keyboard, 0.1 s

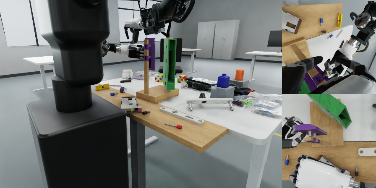R -57 13 916, -23 76 61, -49 -63 60, 24, tips -3 114 204, -4 158 209, -13 120 143, -34 125 145, -52 130 146. L 35 64 1013, 69 -1 -72, 72 0 69, 18, tips 11 116 205, 12 155 209, 20 120 144, 41 126 145, 59 131 145. Camera 348, 0 30 95, 100 1 0

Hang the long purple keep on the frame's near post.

R> z6 L> a1 x18
